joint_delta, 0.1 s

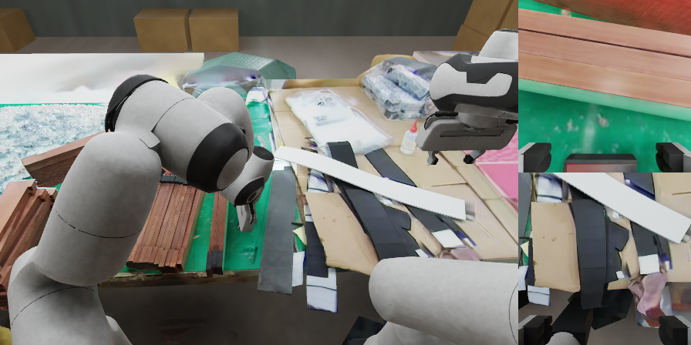R joints -9 -35 -16 -147 -10 111 25, 320 -470 366, -3 2 -100, 1 -100 -2, 78. L joints -57 35 24 -125 2 151 -92, 465 44 31, 6 26 -96, 99 14 10, 78. Camera -218 24 800, 76 -5 -65, -6 -100 1

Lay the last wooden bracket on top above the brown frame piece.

L527506475503480509521500
